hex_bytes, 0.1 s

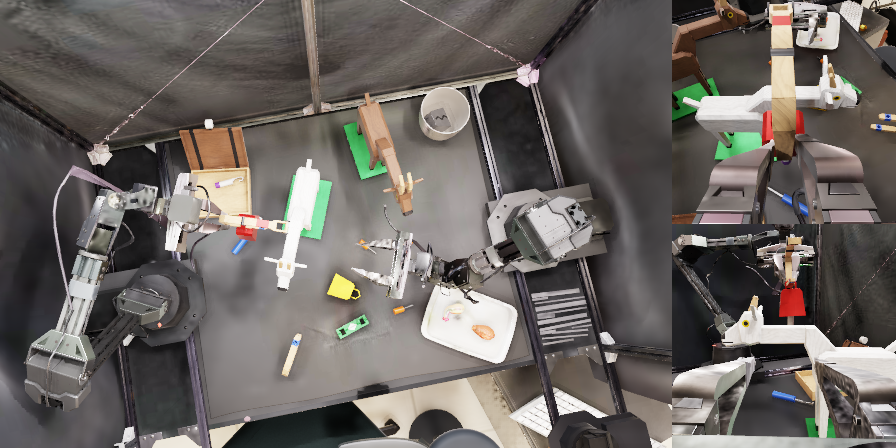R 59 1145 105, -97 -18 18, 18 0 98, 51. L -217 1033 168, 75 66 -8, -15 5 -99, 13. Camera 1346, 1 99 15, 100 -1 0

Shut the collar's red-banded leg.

8008008008008008004CB76080F8227F47F280BFFF
